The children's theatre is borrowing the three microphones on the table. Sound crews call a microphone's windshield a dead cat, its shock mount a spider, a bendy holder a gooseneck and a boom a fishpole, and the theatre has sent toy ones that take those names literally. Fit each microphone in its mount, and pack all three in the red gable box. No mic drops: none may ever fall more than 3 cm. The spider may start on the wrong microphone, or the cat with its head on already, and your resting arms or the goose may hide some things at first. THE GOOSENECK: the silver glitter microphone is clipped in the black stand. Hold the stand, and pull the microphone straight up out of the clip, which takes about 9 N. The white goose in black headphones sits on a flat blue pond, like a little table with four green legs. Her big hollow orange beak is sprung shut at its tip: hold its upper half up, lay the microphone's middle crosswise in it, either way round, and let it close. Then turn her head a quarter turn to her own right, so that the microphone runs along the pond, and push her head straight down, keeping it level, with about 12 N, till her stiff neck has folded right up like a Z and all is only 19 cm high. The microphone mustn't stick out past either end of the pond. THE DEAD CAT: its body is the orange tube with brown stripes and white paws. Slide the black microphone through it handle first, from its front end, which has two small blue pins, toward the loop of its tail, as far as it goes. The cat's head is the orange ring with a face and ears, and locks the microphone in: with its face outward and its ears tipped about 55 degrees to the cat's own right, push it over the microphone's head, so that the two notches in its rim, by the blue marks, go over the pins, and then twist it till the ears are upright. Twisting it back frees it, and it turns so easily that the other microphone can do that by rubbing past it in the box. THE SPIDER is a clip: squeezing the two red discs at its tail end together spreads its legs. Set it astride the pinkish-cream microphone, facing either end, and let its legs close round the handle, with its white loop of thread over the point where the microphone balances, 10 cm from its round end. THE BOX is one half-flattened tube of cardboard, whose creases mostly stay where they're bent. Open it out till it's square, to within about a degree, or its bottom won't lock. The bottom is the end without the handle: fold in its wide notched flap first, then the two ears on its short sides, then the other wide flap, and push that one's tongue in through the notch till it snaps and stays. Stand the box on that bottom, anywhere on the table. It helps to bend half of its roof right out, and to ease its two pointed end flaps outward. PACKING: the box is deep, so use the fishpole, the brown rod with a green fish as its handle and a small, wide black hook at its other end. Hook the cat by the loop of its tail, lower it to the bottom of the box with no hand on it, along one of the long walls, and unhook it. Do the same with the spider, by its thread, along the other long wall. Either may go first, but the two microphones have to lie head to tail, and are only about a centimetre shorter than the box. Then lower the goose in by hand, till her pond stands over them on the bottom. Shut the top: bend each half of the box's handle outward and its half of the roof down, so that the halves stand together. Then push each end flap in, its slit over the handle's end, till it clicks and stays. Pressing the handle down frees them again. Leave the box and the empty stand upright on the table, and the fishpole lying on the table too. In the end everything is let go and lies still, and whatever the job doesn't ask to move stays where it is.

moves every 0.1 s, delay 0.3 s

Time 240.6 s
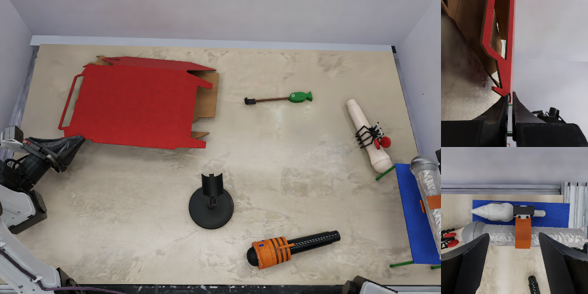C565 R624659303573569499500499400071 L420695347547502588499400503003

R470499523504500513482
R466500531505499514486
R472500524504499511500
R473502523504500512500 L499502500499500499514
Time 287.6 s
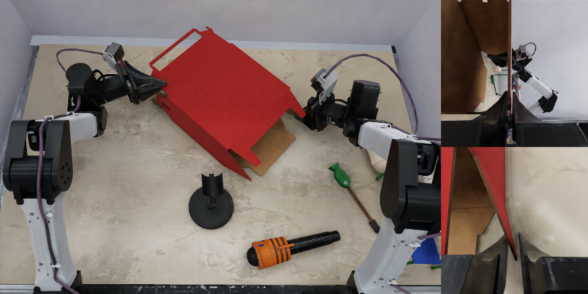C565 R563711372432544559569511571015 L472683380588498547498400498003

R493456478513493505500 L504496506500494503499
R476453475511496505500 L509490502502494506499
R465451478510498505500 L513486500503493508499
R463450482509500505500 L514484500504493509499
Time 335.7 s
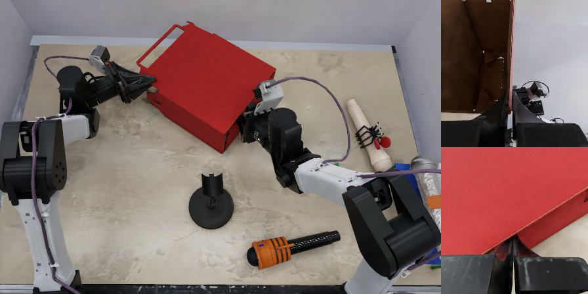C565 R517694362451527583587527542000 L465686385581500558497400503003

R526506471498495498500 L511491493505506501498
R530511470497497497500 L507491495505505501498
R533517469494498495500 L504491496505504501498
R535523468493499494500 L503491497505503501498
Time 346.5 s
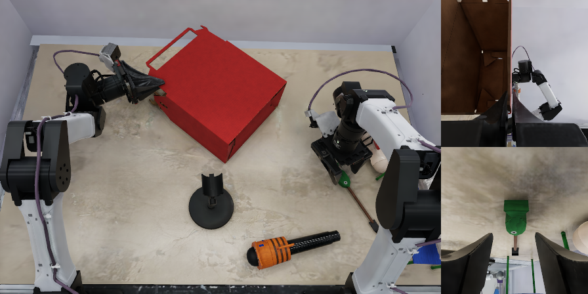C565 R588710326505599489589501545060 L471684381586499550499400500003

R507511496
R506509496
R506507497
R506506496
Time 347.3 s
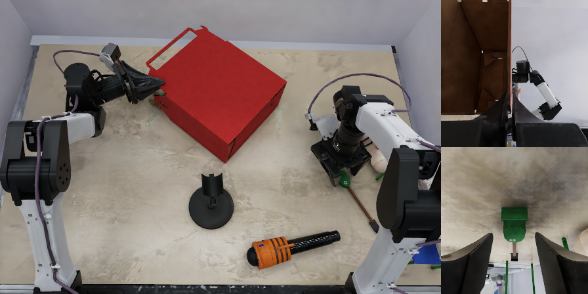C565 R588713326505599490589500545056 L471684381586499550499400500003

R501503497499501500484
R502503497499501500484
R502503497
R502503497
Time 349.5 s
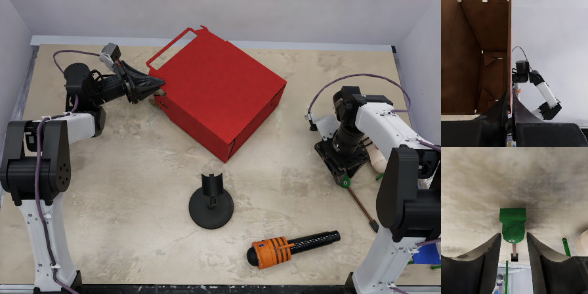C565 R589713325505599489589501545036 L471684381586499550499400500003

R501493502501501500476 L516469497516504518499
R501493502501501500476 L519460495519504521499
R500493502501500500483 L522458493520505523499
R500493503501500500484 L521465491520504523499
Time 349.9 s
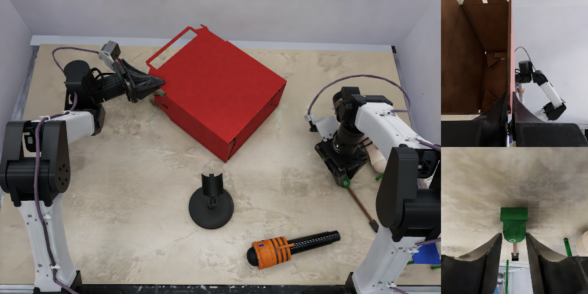C565 R589713325505599488589501545031 L471683382587501550504400496003

R500478502501501500484 L520473490518503524499
R499462501502501500484 L520479488517503524499
R488452502506502502490 L517483489516503522499
R477446503510503503490 L514484489515503519499
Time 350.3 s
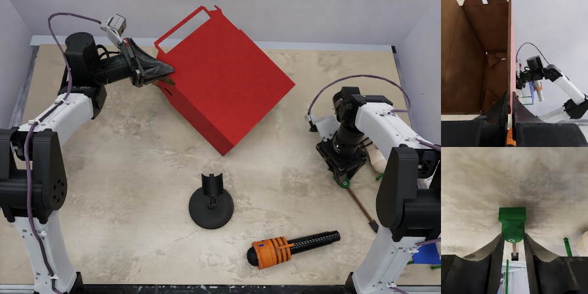C565 R589713325505599488589501545027 L479668381588508547523406474003

R467444502514504504490 L512486489513503517499
R470453503513503504490 L508492491508502512499
R468454502514503505490 L509491490509502512499
R470453499516504506490 L512489488510503513499
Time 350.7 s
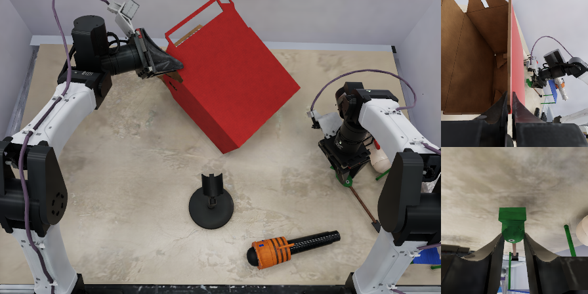C565 R587706324504599489590501543027 L484662379586518548540419458003

R471452497517505506490 L514487487510503513499
R471446498520505506490 L518484484511504514499
R472445497520505507490 L518484483512504514499
R474449497519506507490 L516486485512504514499
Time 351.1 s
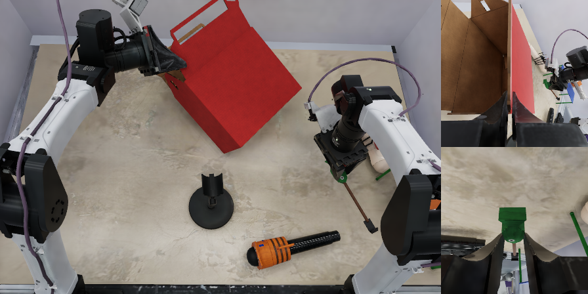C565 R580696323502600499591498540027 L487660379583523550550429450003

R477448498520506507490 L516487485512504514499
R479444500522506506490 L516488485512503515499
R481444501522506506490 L514490485512503514499
R482440502524506506490 L515490484513503514499
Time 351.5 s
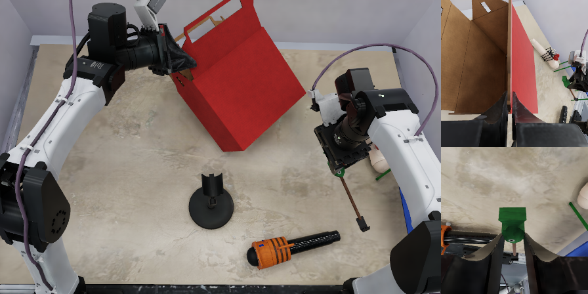C565 R574683322499599516593495535027 L493655375582528551556443440003

R484437504525506506490 L515490483513503515499
R487440503524505505490 L514492486512503514499
R489438503525506505490 L515492485512503514499
R491437502526506505490 L515495484513503514499
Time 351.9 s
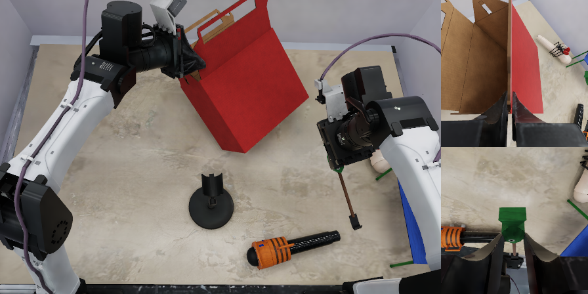C565 R570672321496595532595494529027 L498651372579531553561460432003

R492440502524506505490 L512497485512502514499
R493437502526506506490 L512501483512502514499
R495434502527506506490 L512505483512502515499
R496438502525506506490 L510509484511502515499
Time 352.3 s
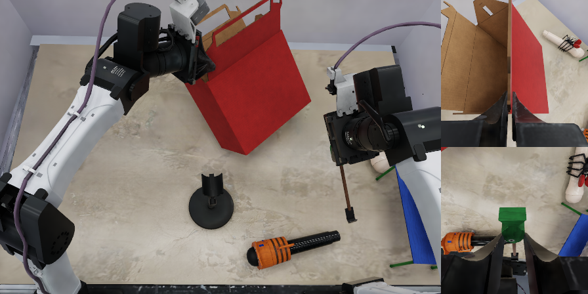C565 R567659321495588548597493523027 L504648368576534555563478426003

R497434502527506506490 L510508484512502515499
R499432502528506507490 L511507485513502515499
R500435502527505507490 L510507486513501513499
R503431502529506507490 L511506486514501513499
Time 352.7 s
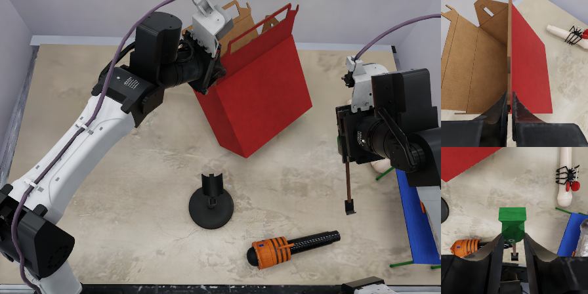C565 R567647320495578562598493517027 L509646363574536557562496422003

R505428503530506507490 L511505487515501513499
R506429503530506507490 L511503489515501512499
R509427502531506507490 L511503488516500512499
R513425501531506508490 L511504487516500511499
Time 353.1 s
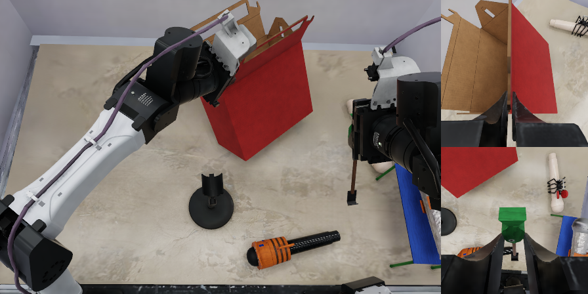C565 R568636319496568573599494511027 L514645358571536560559514421003

R515424501531507508490 L511504486516500511499
R523426500530506507490 L513504484517501512499
R525430498529504506490 L514504482519501513499
R522440498525502504490 L511503486517500511499
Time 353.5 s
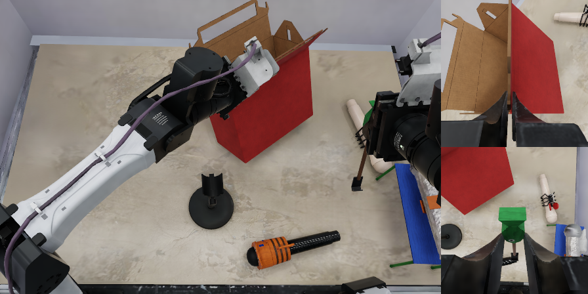C565 R570624319498554584600496505027 L519646352568536564555533423003

R509450498521498502490 L513504483518500511499
R496458499517494500490 L514504481520500512499
R491464500515493499490 L516505477523500513499
R493465499514495499490 L516505475525500514499
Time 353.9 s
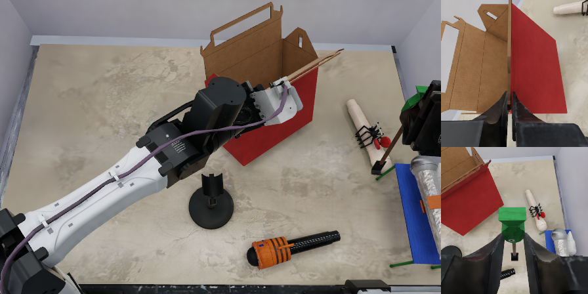C565 R581614319506541591600502492027 L525647345566535566546551427003

R495466499514496498490 L517508475526501514499
R496466499514497498490 L516510478526500514499
R496466499514497498490 L514509480527500513499
R496466499514497498490 L514508481527500512499
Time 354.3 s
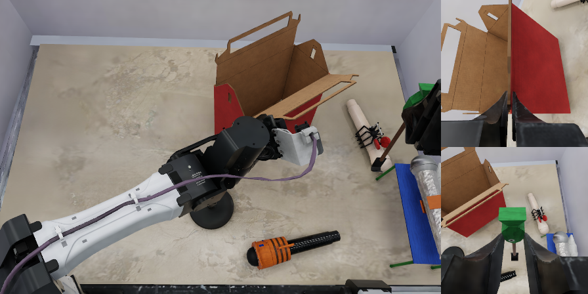C565 R580612319503539592600503495027 L531652336564532570534570437003

R497466499514497498490 L513511483528500512499
R497466499514497498490 L512516484526500512499
R497466499514497498490 L509515490520500509499
R496466499514497498490 L507514492518500507499
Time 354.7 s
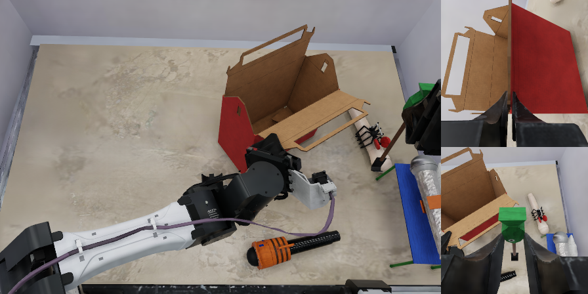C565 R580612319503539592600503495027 L536654327563525574519587455003

R496466499514497499490 L505511493516500505499
R497469499513498499490 L504512493515500505499
R498474499511498499490 L505514492513501505499
R497476499510498499490 L505513493509501503499
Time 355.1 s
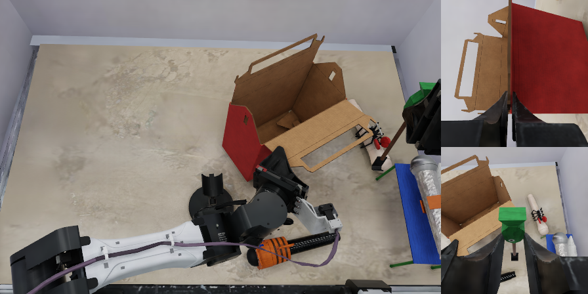C565 R580611319503538593600503496027 L539658322562517576508596472003

R498476499510498499490 L504512494508501502499
R497476499510498499490 L504512495508501502499
R498476499510498499490 L504514494510502503499
R497476499510498499490 L506517492510503504499
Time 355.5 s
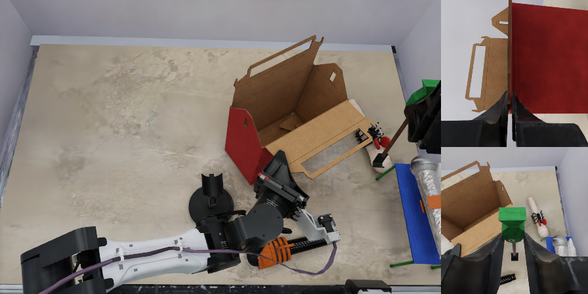C565 R579610319502536593600503496028 L539659320562512578502599484003

R498476499510498499490 L505516493509503504499
R497476499510498499490 L503511495506502502499
R498476499510498499490 L502508497504501500499
R498476499510498499490 L501508498
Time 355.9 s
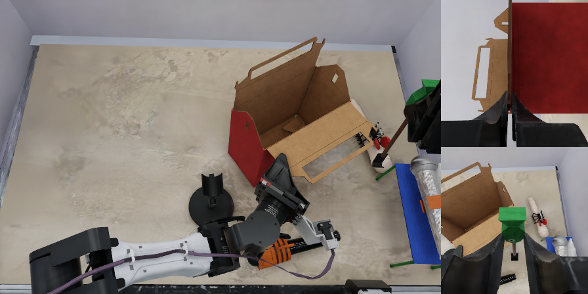C565 R579610319502536593600503497028 L540660319562507578498600492003

R498476499510499499490 L501510498
R498476499510499499490 L501512498
R498476499510499499490 L502513498
R500476499510499499490 L502514498
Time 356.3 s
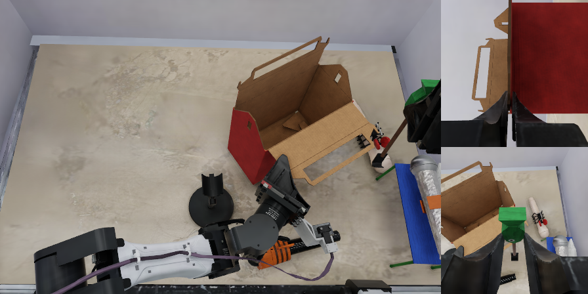C565 R579610319502536593600503497028 L541659318562505578497600496003

R500476499510499499490 L502513498
R499476499510499499490 L501509498
R498476499510499499490 L501507498
R498476499510499499490 L501507498
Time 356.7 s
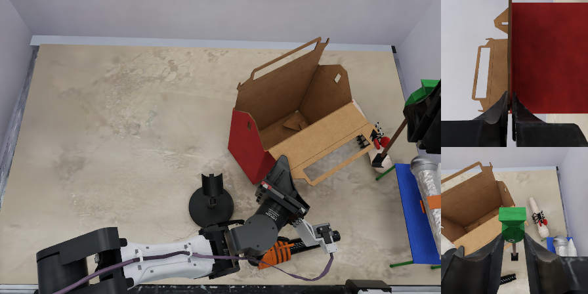C565 R579610319502536593600503497028 L541661318562505578497600497003

R499476499510499499490 L501507498
R500476499510499499490 L501507499
R500476499510499499490 L501507499
R498476499510499499490 L501507499
R499476499510499499490 L502506499
R499476499510499499490 L501506499
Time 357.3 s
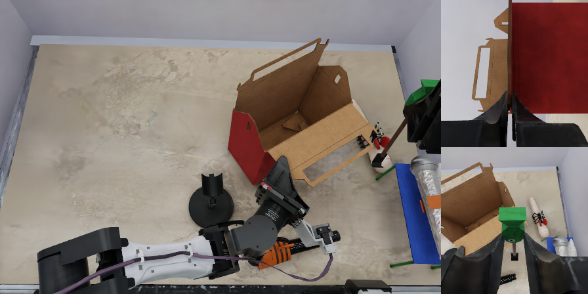C565 R579610319501536593600503497028 L541661318562504578497600497003

R500476499510499499490 L502506499
R499476499510499499490 L502506499
R499476499510499499490 L502506499
R499476499510499499490 L502506499
R499476499510499499490 L502506499
R499476499510499499490 L501505499
R499478499509499499490 L501504499
R499485499507499499490
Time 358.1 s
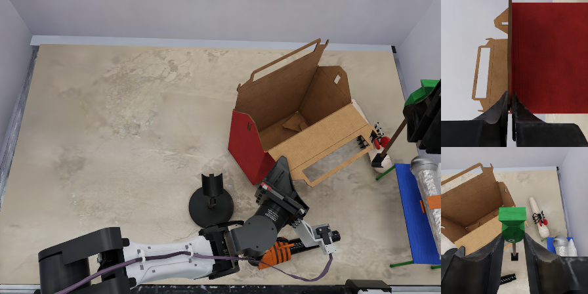C565 R579609319501536593600503497028 L541661318562504578498600497003

R499493500503499499490
hold
R499502502
R499503502
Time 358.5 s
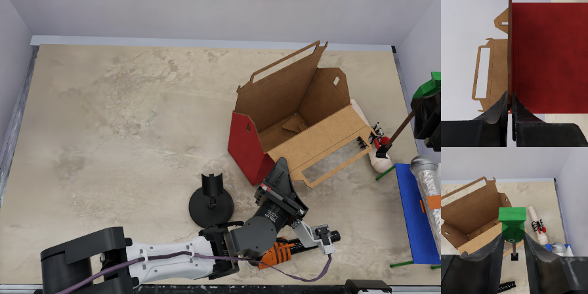C565 R579604318501528596600503498028 L541663318562504578497600497003

R499503502
R499503503
R499503503
R499504503 L500503499
R499504502 L500507499
R499504502 L500507499500501500529
R499504502 L501506500500501501529
R499504502 L501505500500501501524
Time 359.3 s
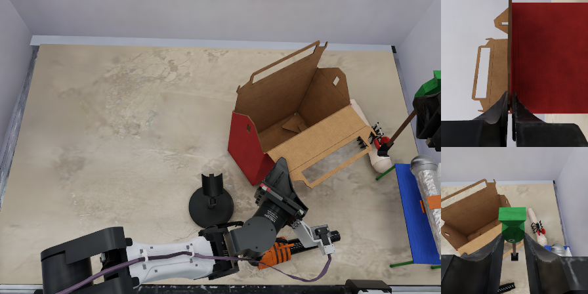C565 R579603318501527596600502498028 L540663318562504578498600497003

R500504502 L501506500
R499504502 L501508499499501503500
R499504502 L501510499498501504500
R499504502 L501511500498501504500
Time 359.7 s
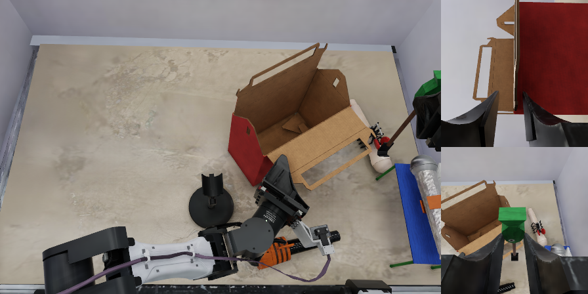C565 R579603318501527596600502498028 L540662318562502578500600498030

R500504502 L494507490498500503500
R500504502 L487503480
R499504502 L481502473
R499504502 L476493472
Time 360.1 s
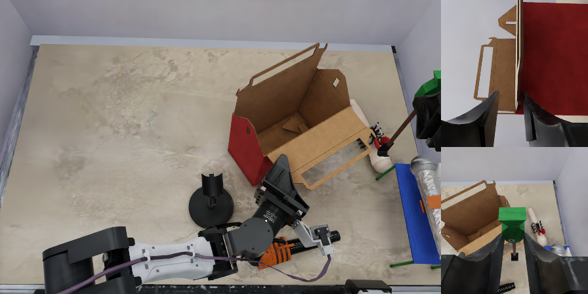C565 R579603318501527596600502498028 L540662318562501578500600498030

R499504502 L474480477498497498500
R499504502 L475475479496496497500
R499504502 L480455483493494495500
R500504502 L483441485489493493500
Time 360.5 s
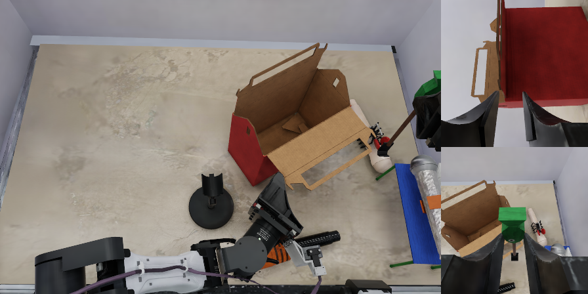C565 R579603318501527596600502498028 L538666309566505575495600497030

R500504502 L480431489484492490500
R500504502 L475423493481491486500
R499504502 L465432498478490485500
R500504502 L459445500476490487500
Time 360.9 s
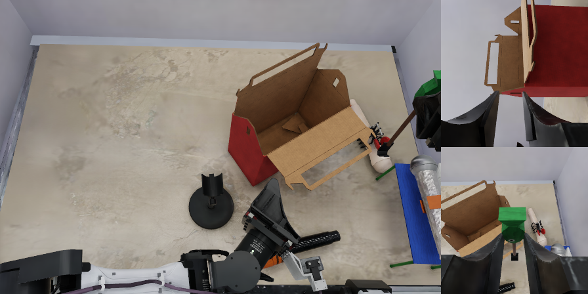C565 R579603318501527596600502498028 L534653302564504576502600493030

R499504502 L456461503474490488500
R499504502 L454469504474490489500
R499504502 L450476507474491489500
R500504502 L445479510474490488500
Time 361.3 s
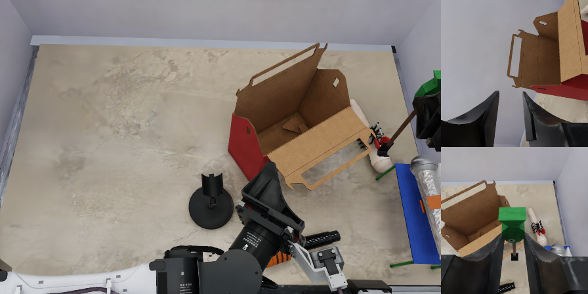C565 R579603318501527596600502498028 L527627300561503579525594477030

R500504502 L441484512474491487500
R500504502 L442487511474492486500
R500504502 L455495506479495490500
R500504502 L456500505479495490500
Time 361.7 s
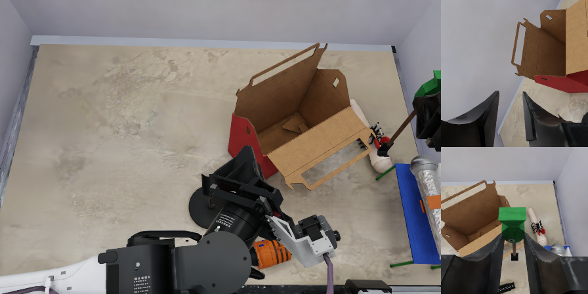C565 R579603318501527596600502498028 L517616302557512581541582460030

R499504502 L455503505479496489500
R499504502 L461505505482497492500
R499504502 L454502505482496489500
R500504502 L452501504481496486500
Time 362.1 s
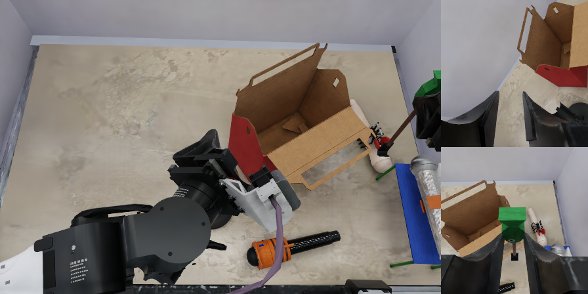C565 R579603318501527596600502498028 L505611306554519582554567449030

R500504502 L458502503483497488500
R500504502 L457509504482496489500
R499504502 L461517502481498489500
R499504502 L461524503480498491500
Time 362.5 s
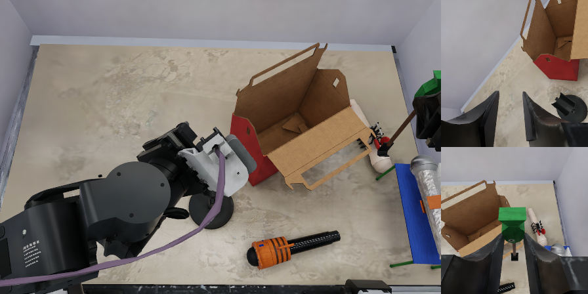C565 R579603318501527596600502498028 L494612310552525581563552443030

R500504502 L459526506481498490500
R500503501 L461527506481499489500
R500503501 L465526506482500489500
R499503501 L468528505483501488500
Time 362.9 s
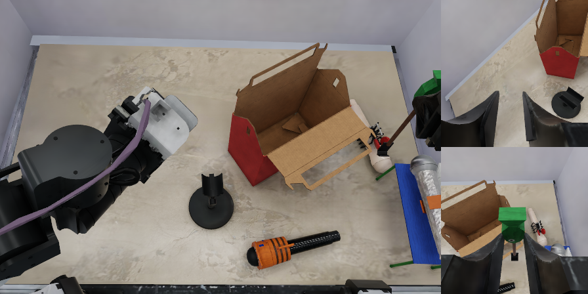C565 R579603319501527596600502498028 L481614315551529581573537442030

R500503501 L472531502483503487500
R500503501 L473533502484503487500
R500503501 L483523499488504488500
R500503501 L491518498491505490500
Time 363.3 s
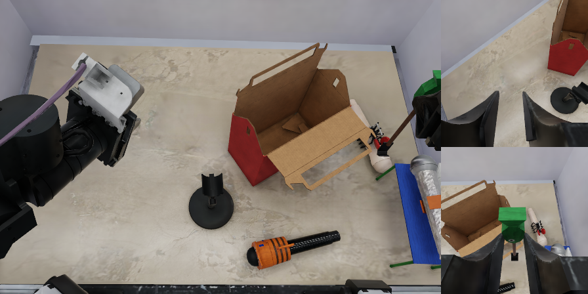C565 R579603319501527596600502498028 L468620322549534581579522443030

R500503501 L496516496493505492500
R500503501 L493516497494503494500
R500503500 L492515497495502495500
R500503500 L493512497496502496500
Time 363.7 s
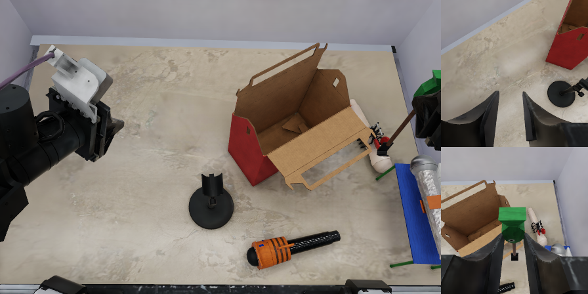C565 R579603319501527596600502498028 L460628325551538577581509442030

R500503500 L494509496497502497500
R500503500 L495507496497502497500
R500503500 L495507496497501498500
R500503501 L494508496497501498500
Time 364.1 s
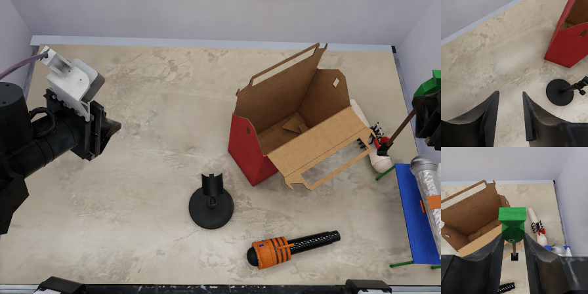C565 R579603319501527596600502498028 L458633326553539575581503441030

R500503501 L494510496497501499500
R500503501 L494509495497501499500
R500503500 L496506494
R500503500 L498503493
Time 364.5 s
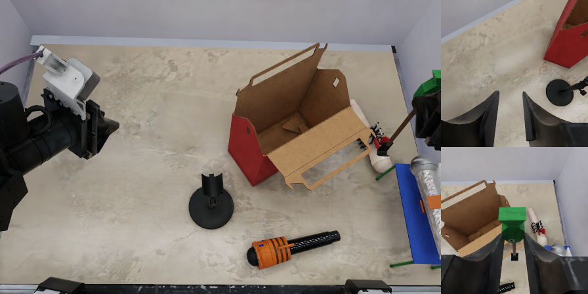C565 R579603319501527596600502498028 L456634327554539575581501441030

R500502500 L499503493
R500502500 L499503493
R500503501 L498503493
R501502500 L498504493
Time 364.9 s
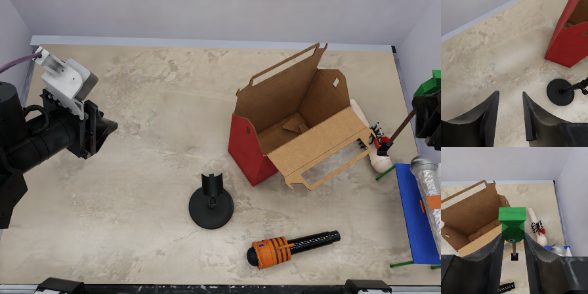C565 R579603319501527596600502498028 L456635328554539574581501441030

R500502500 L498503493
R500502500 L498504493
R500502500 L498504493
R500502500 L498504493
R500502500 L498504493
R500503500 L498504493
R500502500 L498504493
R500502500 L498503494
R500502500 L499504494
R500502500 L499505496497500500500
R500502500 L499505496497500500500
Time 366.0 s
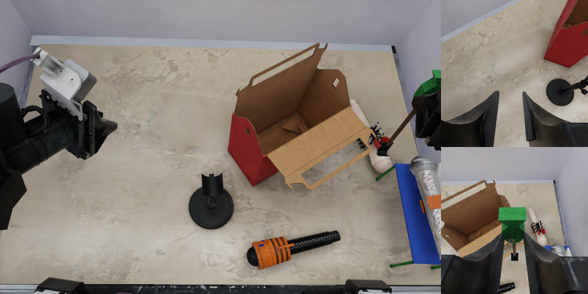C565 R579603319501527596600502498028 L456635327555538574580501440030

R500502500 L499505496497500500500
R500502500 L499505496497500501500
L499505496497500501500
L499505497
L499504497
L499504497
L499504497
